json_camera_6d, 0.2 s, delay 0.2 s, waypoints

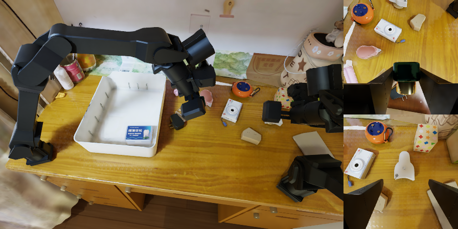R 366 5 581, 8 6 100, 99 11 -8, 82. L 86 -35 569, 49 49 72, 5 81 -59, 35. Camera 566, 0 -59 -81
{"right": {"position": [0.366, 0.005, 0.581], "rotation": [0.114, -0.992, 0.049, 0.990, 0.110, -0.084], "gripper": 0.082}, "left": {"position": [0.086, -0.035, 0.569], "rotation": [0.870, -0.327, -0.369, 0.053, 0.805, -0.591], "gripper": 0.035}}

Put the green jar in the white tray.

{"right": {"position": [0.366, 0.006, 0.581], "rotation": [0.117, -0.992, 0.050, 0.989, 0.112, -0.098], "gripper": 0.082}, "left": {"position": [0.019, -0.046, 0.570], "rotation": [0.867, -0.309, -0.391, 0.021, 0.806, -0.591], "gripper": 0.000}}
